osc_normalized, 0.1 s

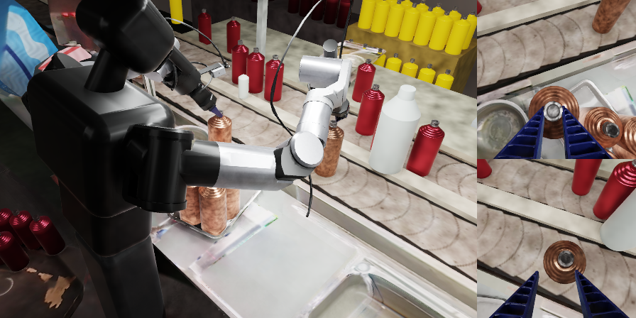R 626 -181 229, 60 25 -76, 38 -93 0, 47. L 416 94 214, 60 -20 -77, -31 -95 0, 24. Camera -305 -714 873, 56 56 -62, 71 -70 1

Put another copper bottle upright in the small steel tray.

[0.022, -0.008, -0.001, -0.001, -0.001, 0.003, 0.08, -0.012, -0.008, -0.007, -0.005, -0.001, 0.007, 1.00]
